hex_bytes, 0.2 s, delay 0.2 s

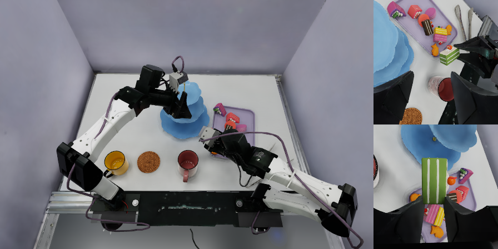R 129 754 388, -49 52 70, 47 -52 71, 30. L 7 653 458, 83 50 24, 46 -39 -80, 64. Camera 933, 2 86 52, 100 -2 0

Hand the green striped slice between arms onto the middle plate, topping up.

7F97FB8008037FD813FFF7E57D089D77D7E47D04F8
